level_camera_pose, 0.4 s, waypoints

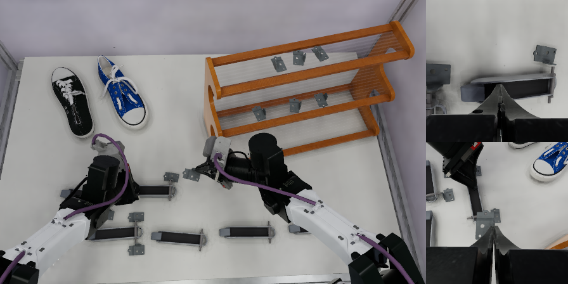R -2 840 313, -92 30 25, 24 -7 97, 2. L -171 970 307, 26 74 62, 93 -36 3, 0. Camera 1003, 3 91 42, 100 -4 0
R499710328408530525524493597002 L457743327526574562593464503000

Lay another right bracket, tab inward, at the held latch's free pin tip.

R490725319406534508508498600000 L456744325525576560594466504000
